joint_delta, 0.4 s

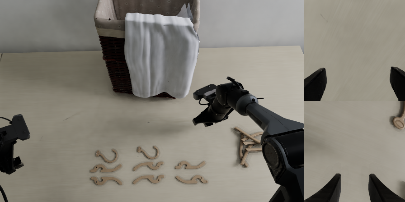R joints 13 110 -68 -1 50 -10, 344 -220 66, 3 0 -100, 38 -93 1, 34. L joints 30 84 -48 1 58 88, 205 427 124, 2 2 -100, -84 -54 -2, 79. Camera -2 3 855, 48 -1 -88, 0 -100 1

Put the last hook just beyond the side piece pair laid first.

R445602317503580454501 L500500500500500500501
